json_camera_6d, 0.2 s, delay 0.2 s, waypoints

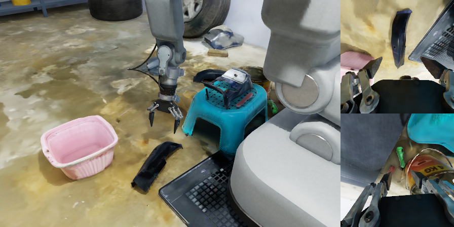R 563 -147 1249, 6 63 77, -97 -13 18, 53. L -29 65 972, -12 94 32, 88 25 -40, 101. Camera 778, 0 -81 -59
{"right": {"position": [0.563, -0.147, 1.249], "rotation": [-0.215, 0.762, -0.611, -0.975, -0.132, 0.179], "gripper": 0.053}, "left": {"position": [-0.029, 0.065, 0.972], "rotation": [0.457, -0.233, 0.858, 0.882, 0.245, -0.403], "gripper": 0.101}}

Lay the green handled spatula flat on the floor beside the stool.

{"done": true}
